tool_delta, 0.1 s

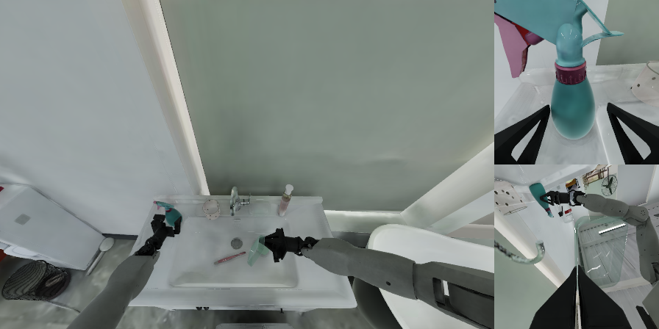R 66 696 258, -98 -19 6, 0 -29 -96, 2. L -393 829 421, 9 31 95, 100 -1 -10, 89. Base. Camera 1039, 1 71 71, 100 -1 0

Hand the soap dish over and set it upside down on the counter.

R500500500500500500498 L500496473501500500501 B500500500
